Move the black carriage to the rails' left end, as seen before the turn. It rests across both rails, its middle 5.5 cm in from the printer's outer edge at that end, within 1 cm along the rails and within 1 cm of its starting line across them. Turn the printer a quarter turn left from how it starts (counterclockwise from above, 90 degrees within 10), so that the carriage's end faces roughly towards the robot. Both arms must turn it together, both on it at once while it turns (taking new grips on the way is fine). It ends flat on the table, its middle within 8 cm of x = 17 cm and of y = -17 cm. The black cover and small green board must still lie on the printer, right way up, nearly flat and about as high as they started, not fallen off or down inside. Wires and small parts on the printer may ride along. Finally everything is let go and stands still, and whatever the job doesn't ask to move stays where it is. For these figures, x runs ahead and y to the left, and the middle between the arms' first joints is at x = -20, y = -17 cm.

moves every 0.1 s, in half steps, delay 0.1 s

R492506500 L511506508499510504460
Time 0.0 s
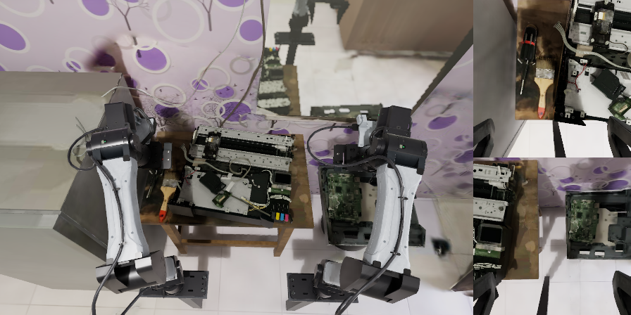C557 R579666357501589547600501497098 L440667359502590544600498501098

R482512500 L521512518499518506460
R467520500500502500500 L534520533498532512473
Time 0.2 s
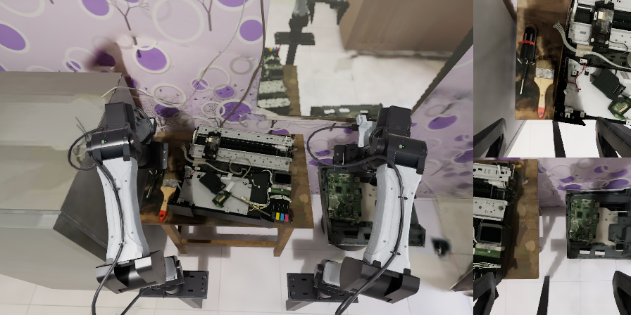C557 R578667357501589546600501497098 L441668359502590543600498499068

R458520496502504500500 L543524543497542516491
R456520494504508499500 L548528546496548520495
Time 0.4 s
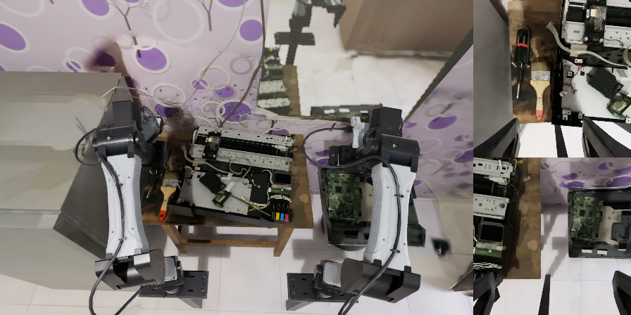C557 R575670358500590544600501498098 L444669361504591542600499491053

R459518492504510499500 L546528546498548520500
R461518492504510499500 L546528548498550520500
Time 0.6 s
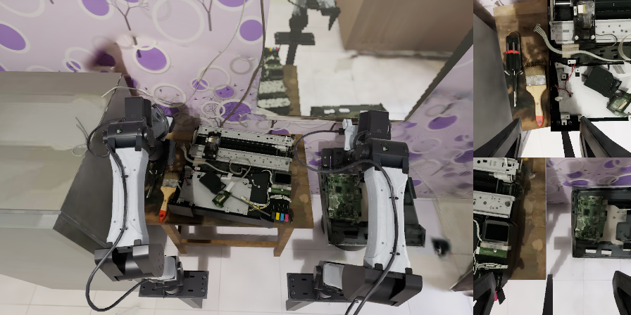C557 R571672358500590544600501498098 L449672365506592540598503479050

R463520493504510499500 L546528546498550522500
R463520493504512499500 L546528548500552522500
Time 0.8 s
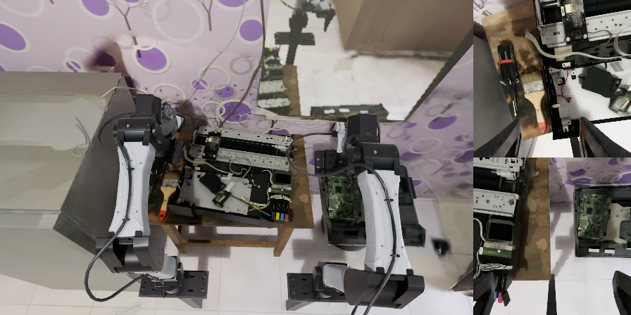C557 R567675357501590544600501497098 L453675368507593537594506467050

R463520493504512499500 L545522550502552521500
R462520495504512501500 L545518550504552521500
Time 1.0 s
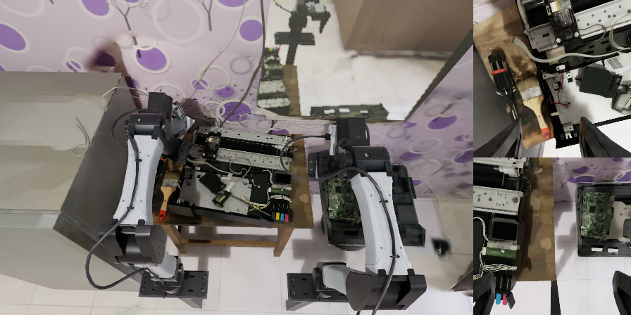C557 R564678357502590544600500496098 L457679371508594533589509455050

R464522495504512501500 L547516554506554520500
R464522495504512499500 L548512556506554520500
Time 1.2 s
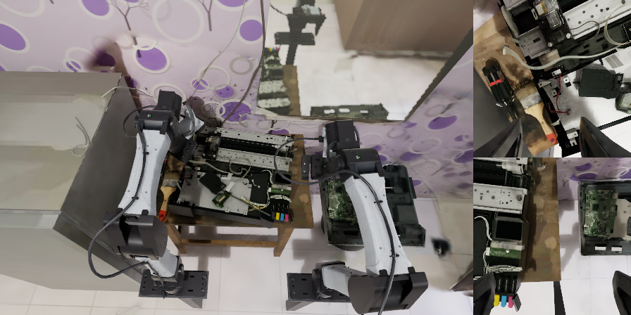C557 R560680357502590543600500494098 L460683374508595530582511443050

R464522495504510499500 L547512554506554520500
R466520495506510499500 L548516554506554520500
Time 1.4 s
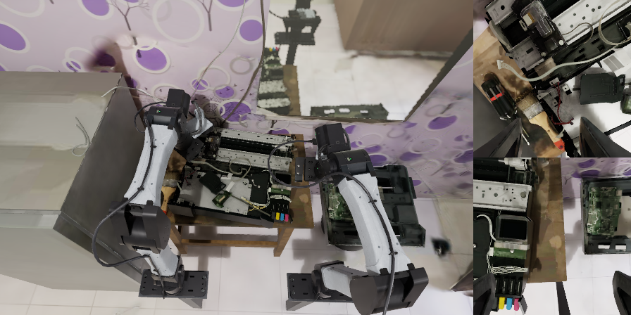C557 R557683357503591542600500493098 L464686378508596528573514433050

R466522495506512501500 L548518554507556518500
R466522495506512501500 L548518556507556518500
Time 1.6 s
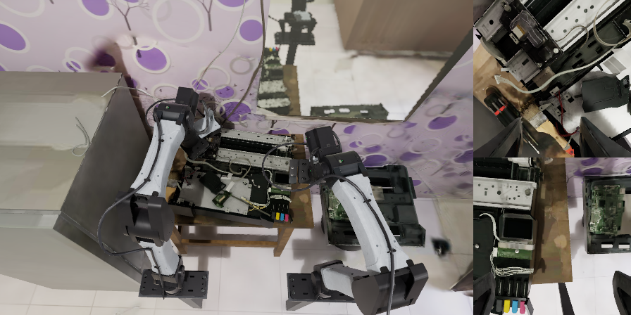C557 R553686357504591542600500492098 L468689381508596526563516424050

R466524495506512501500 L548520554507556518500
R468526498504510499500 L548522554505556517500
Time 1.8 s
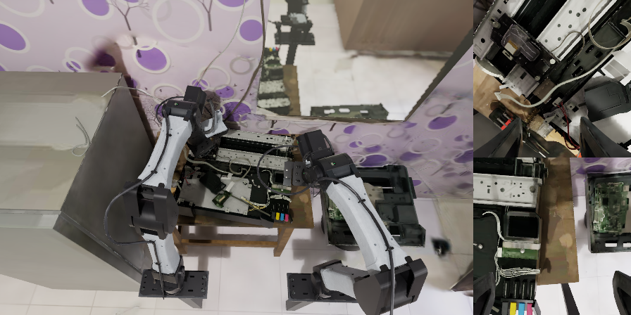C557 R550689356504590543600500491098 L471692385507597524551517416050

R468528498504510499500 L548524554505556517500
R467530500502510498500 L547526552505556517500
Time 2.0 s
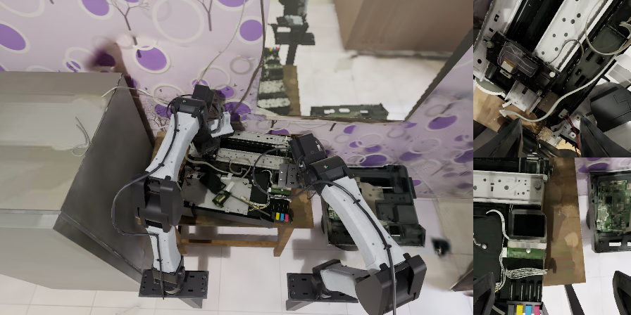C557 R547691356505590543599500489098 L475695388507597522539518410050

R467536500500510498500 L546530548503556517500
R479526502502508498500 L530514534506540513500
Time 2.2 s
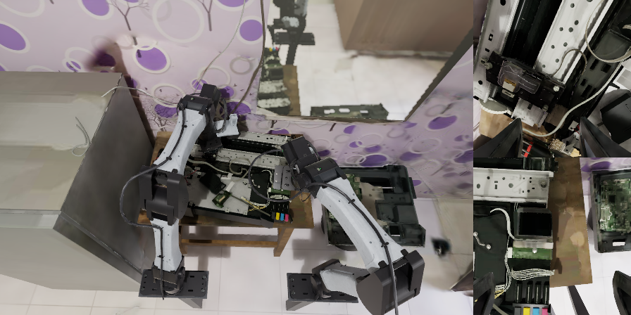C557 R544694356505590543599500488098 L479699392506598521526518405050

R482522500502508498500 L527514530504538511500
R481520502502508498500 L527510530506536511500
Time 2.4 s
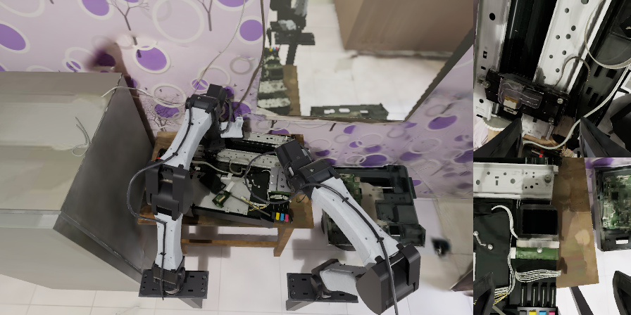C557 R542696356506590543599500487098 L481702394505598519516518403050

R479522502502506498500 L530514532504536511500
R487518502 L524512523502528509500
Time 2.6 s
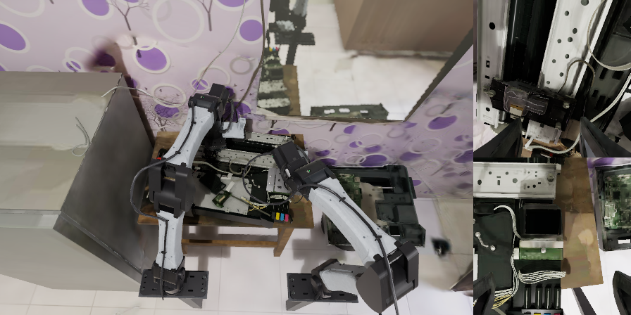C557 R540698356506590543599500485098 L483704396504598519508519402050

R490514500 L519508520503524507500
R490512500 L517502520505520505500
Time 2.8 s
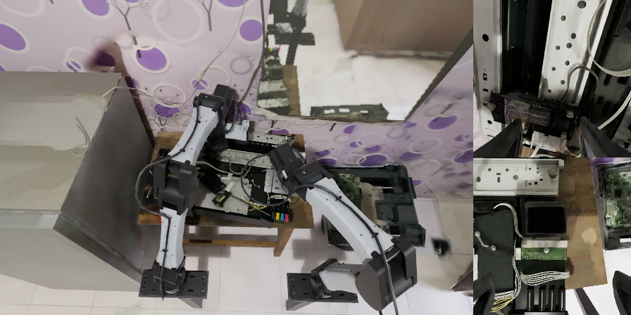C557 R539699356507590543599500484098 L484706397503598518501518402050

R490512500500504498500 L519502520505520505500
R490512500 L519506520503520505500
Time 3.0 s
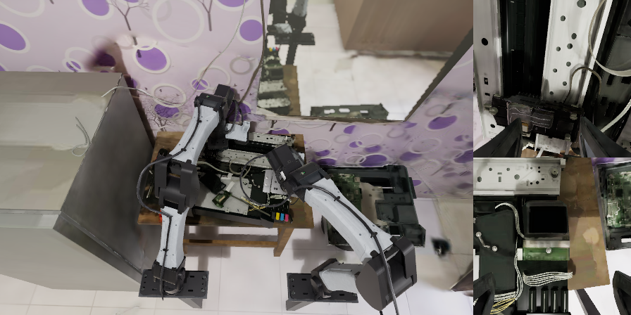C557 R538700356507590543599500484098 L485707398503598518497518402050

R489512502 L519506518503518505500
R489510502 L517506518503518505500
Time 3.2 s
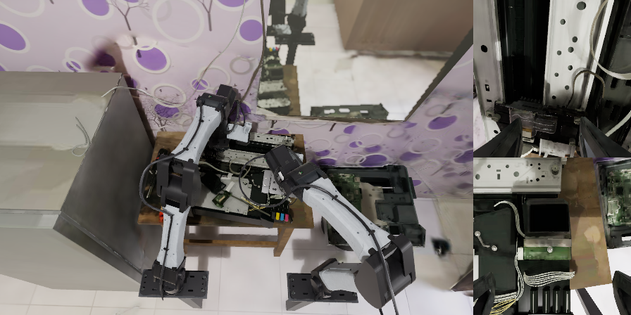C557 R537701356507590542599500483098 L486708399503598517493517402050

R492510500 L517504518503518505500
R494508501 L515500515504516503500
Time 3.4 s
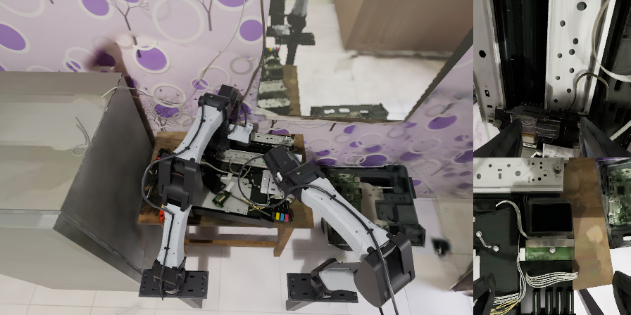C557 R537702356507590542599500483098 L486709400502599517489517402050

R496506501 L512498513504512503500
R496504501 L508494510504508501500
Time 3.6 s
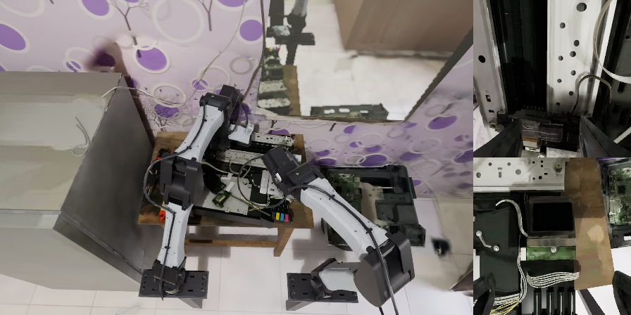C557 R536703356507590542598500483098 L487710400502599516487516402050

R498502502 L508492510504506501500
L508494510504506501500
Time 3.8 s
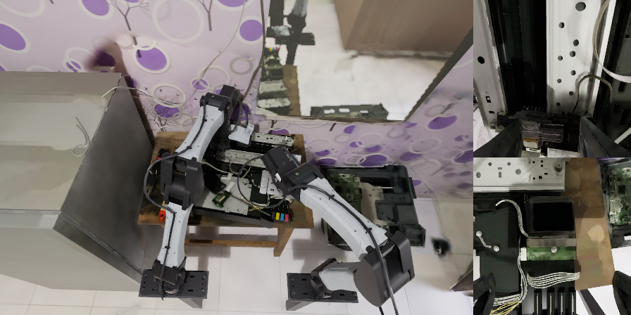C557 R536703356508590542598500482098 L487710400502599516486516402050

L508494510504504501500
L507496507
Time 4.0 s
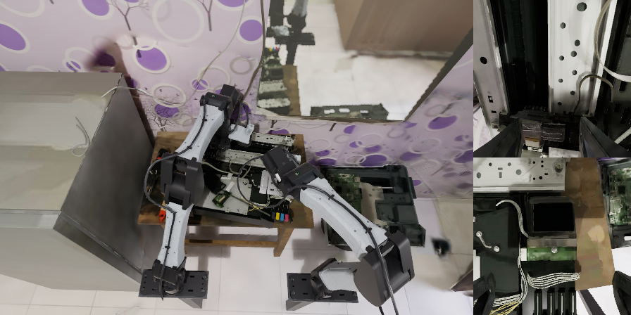C557 R536703356508590543598500482098 L487709401502599517485517403050

L506498503
hold
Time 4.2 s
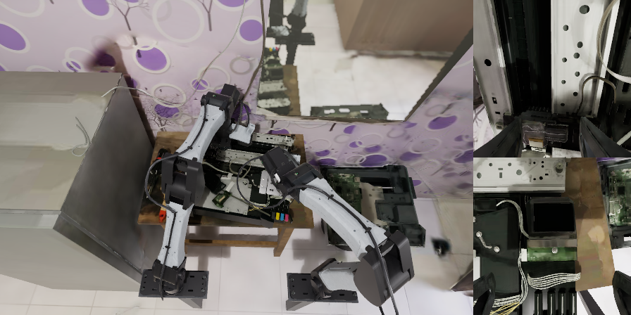C557 R536703356508590543598499483098 L488709401502598518484518403050

hold
hold
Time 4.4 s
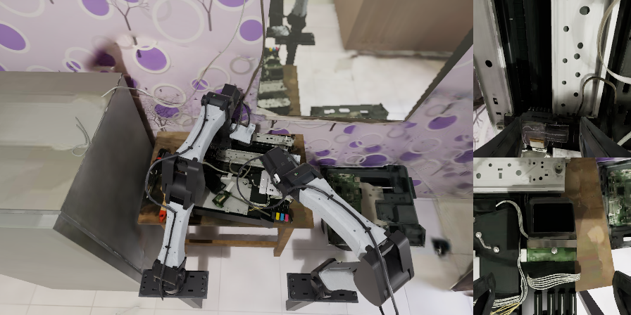C557 R536703356508590543598499482098 L488709401502598518484518403050

hold
R495504493490502500500 L500516502494498501478
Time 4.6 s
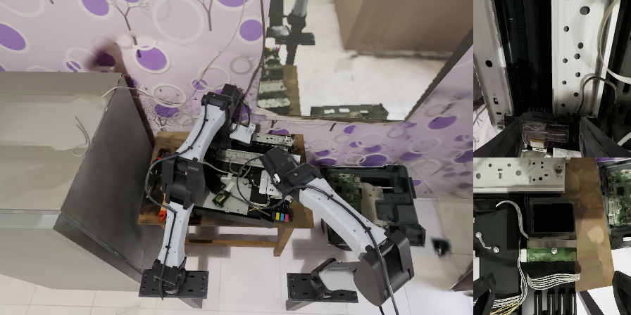C557 R536703356509590543598499482098 L488709401502598518484518403050

R494508487482502499500 L499532504485494501478
R489510482469502500500 L497546506481494502489
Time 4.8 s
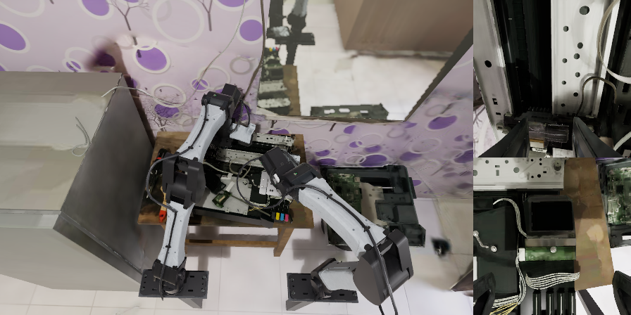C557 R537705355511591540598496482098 L488710401501599516484516403034

R478500488466502506500 L496552507482494500500
R473502491464504509500 L492540509488496498500
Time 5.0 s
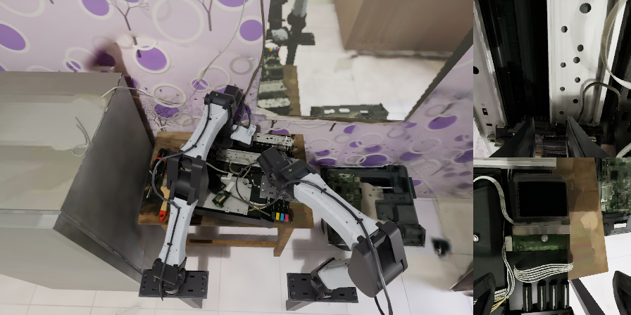C557 R537707352514594530598491482098 L488714402499599510483510402028

R477510493460506508500 L490528508494496497500
R480514498458506508500 L476514508499496496500
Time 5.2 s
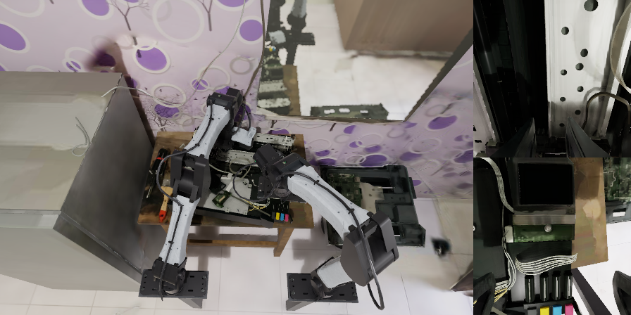C557 R536709351516597519598487483098 L488718402498600507483507402028

R484516501457508510500 L462508507497496495500
R485518505473506511500 L452508505495496495500
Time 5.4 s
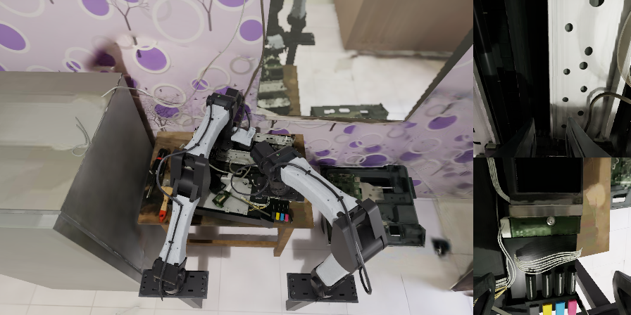C557 R535712350517598505597484483098 L487719403498600507484507402028

R486520508489502512500 L453504503495498495500
R488508508498500512500 L468504498494500497500
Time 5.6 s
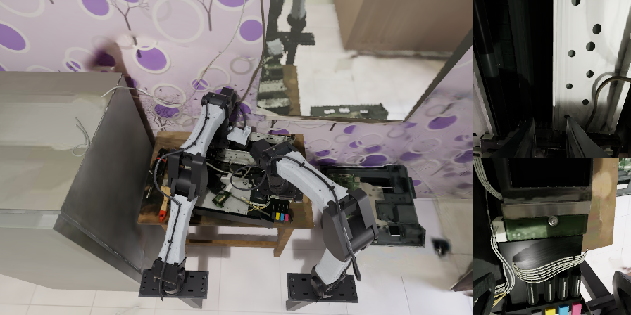C557 R535715349517599498597483482098 L483719404498600507485507401028

R495510503498500510500 L470504496
R500516498495500507500 L472504497
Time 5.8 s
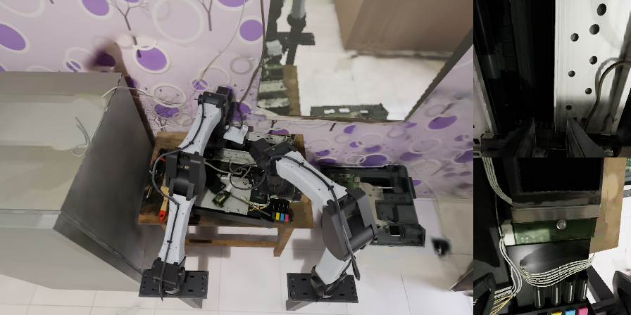C557 R533715350515599499597485482098 L481719405498600507484507401028

R503518496495500505500 L470504498
R502516498495500505500 L468504498496496497500
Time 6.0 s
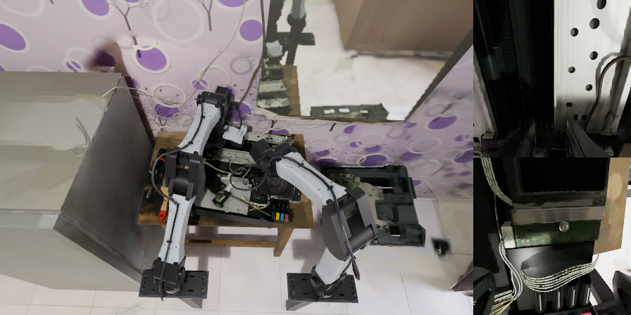C557 R533717350514599499597486482098 L480719405498600507484507402028

R502510498495500505500 L474504495494496497500
R500512498495498505500 L479504492494498497500
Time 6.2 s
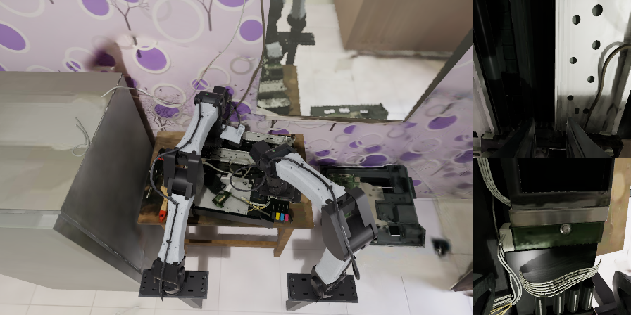C557 R533718350514599499597486482098 L479719405499600507484506401028

R500516498495498503500 L481504494
R503518496495500503500 L481504494
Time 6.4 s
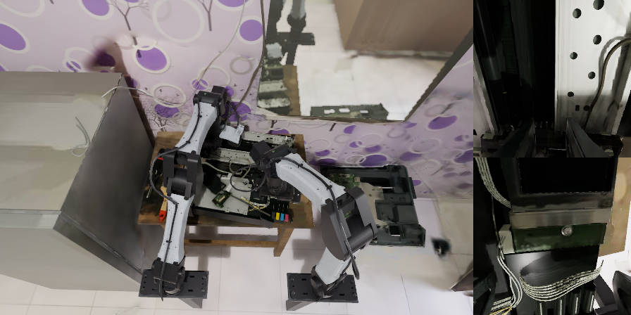C557 R533719350514599499597486482098 L478719405499600507484506402028

R503512496495500503500 L483504493
R503510496495500503500 L485504491496496497500
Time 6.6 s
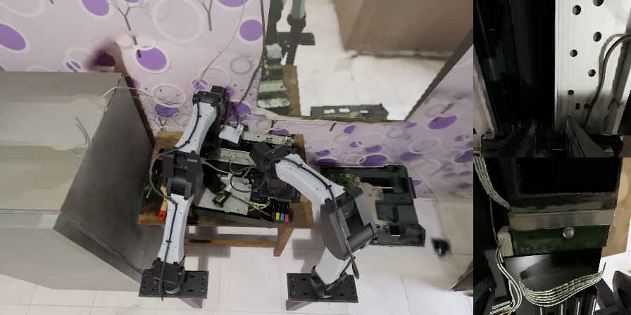C557 R533719350514599499597486482098 L478719406499600507484506402028

R503510496495500503500 L487504491496496497500
R503510496495500503500 L487502491496496497500
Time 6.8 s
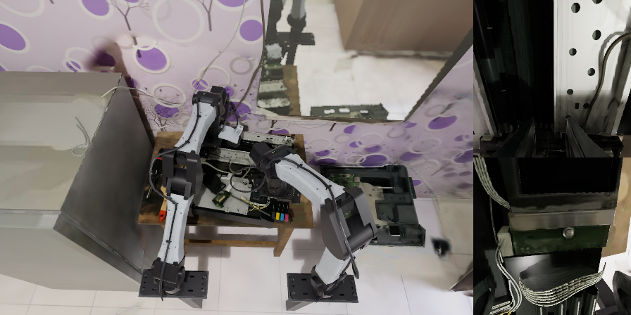C557 R533719350514599499597486482098 L477720405499600506484506402028

R503510496495500503500 L487498495
R503510496495500503500 L489496496
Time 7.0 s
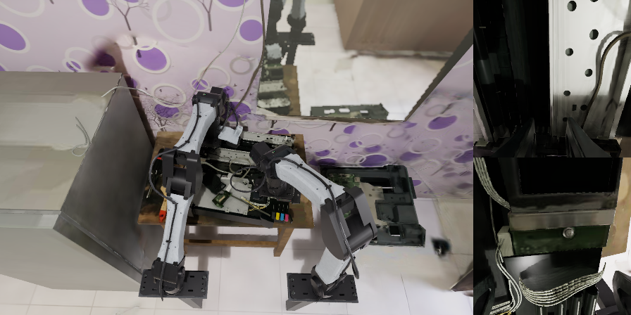C557 R533719350514599499597486482098 L477721405499600504484504401028

R503510496495500503500 L494492499
R503510496495500503500 L500486500
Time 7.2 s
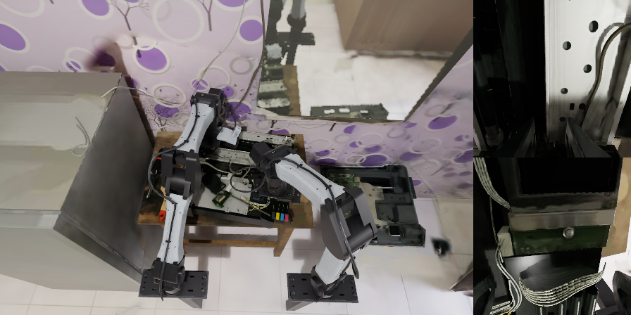C557 R533719350514599499597486482098 L476722404499600503485503401028

R503510496495500503500 L502484500
R503510496495500503500 L502484500
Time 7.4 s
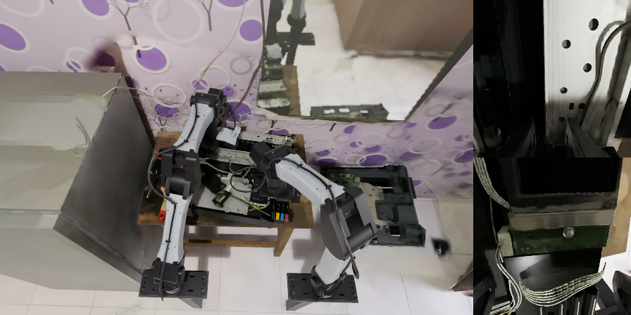C557 R533719350514599499597486482098 L475722404499600503485503401028

R503510496495500503500 L502486502
R503510496495500503500 L502492502
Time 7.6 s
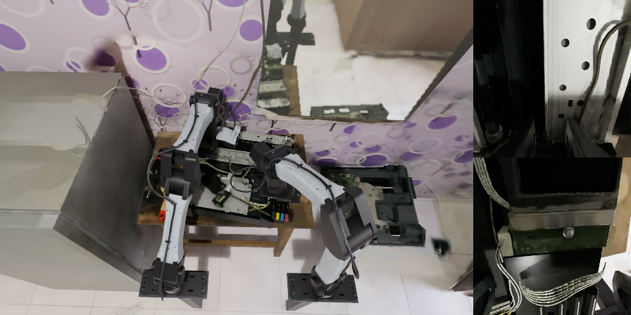C557 R533719350514599499597486482098 L475721404499600504485504401028

R503510496495500503500
R503510496495500503500
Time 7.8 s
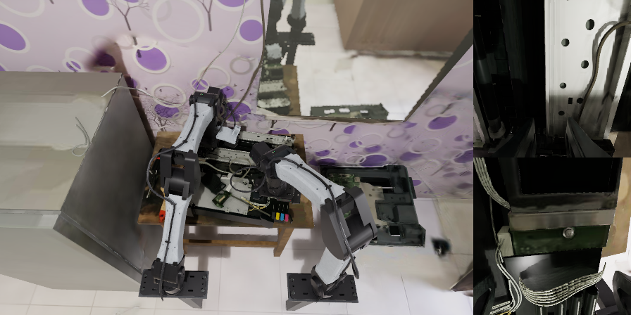C557 R533719350514599499597486482098 L476720404500600504485504401028

R503510496495500503500
R503510496495500503488 L510502500500502500500
R503510496495500503488 L515506499500504500500
R507508495494500501494 L521508498500506500500
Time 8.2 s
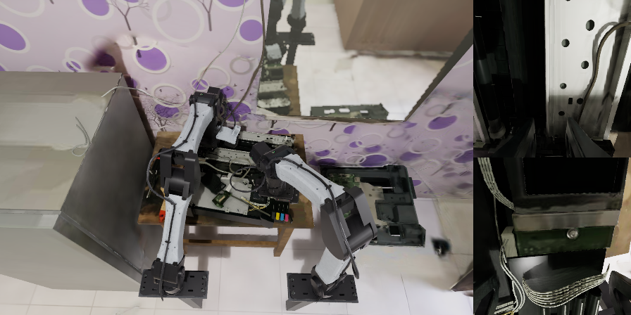C557 R533720351513599499598487482090 L476720404500600504485504401028

R509506496494498499500 L519508498
R507506495494498499491 L520512494498506502493
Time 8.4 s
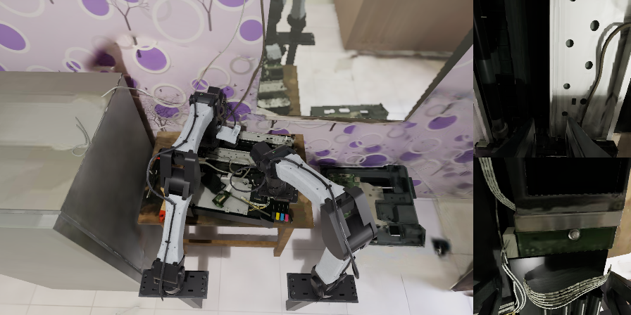C557 R533720351512599499598488482087 L476720405500600505485505401028

R507506497496500499491 L522516492498504502493
R503504496498500500495 L522518492
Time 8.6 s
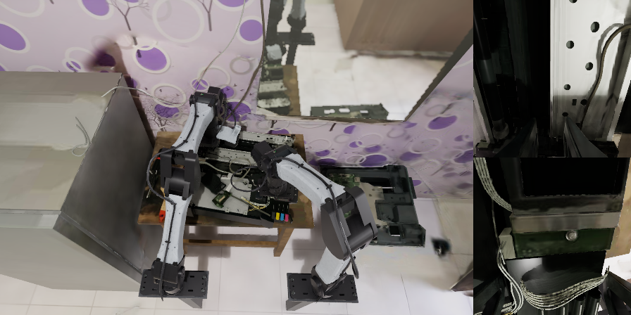C557 R533720351512599498598488482081 L476720405500600506485506401024

R501504496498498500493 L518518491
R501504496498498500493 L514514492
